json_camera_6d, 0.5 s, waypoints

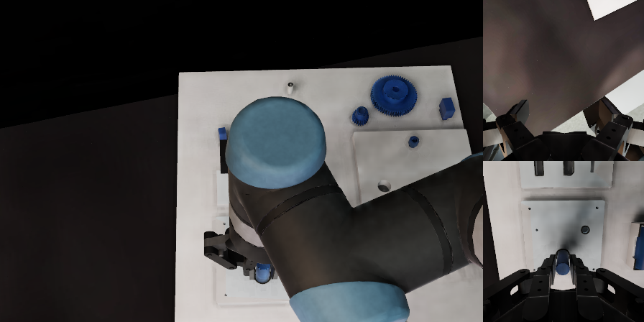R 25 120 773, 0 47 88, 100 -2 2, 19. L -244 171 454, 2 47 88, 92 34 -20, 85. Camera 789, 0 -47 -88
{"right": {"position": [0.025, 0.120, 0.773], "rotation": [-0.029, -0.881, 0.471, 1.000, -0.024, 0.017], "gripper": 0.019}, "left": {"position": [-0.244, 0.171, 0.454], "rotation": [0.390, -0.816, 0.427, 0.921, 0.335, -0.200], "gripper": 0.085}}

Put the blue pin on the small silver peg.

{"right": {"position": [0.026, 0.098, 0.739], "rotation": [-0.027, -0.881, 0.472, 1.000, -0.022, 0.017], "gripper": 0.025}, "left": {"position": [-0.244, 0.171, 0.454], "rotation": [0.390, -0.816, 0.428, 0.921, 0.335, -0.200], "gripper": 0.085}}
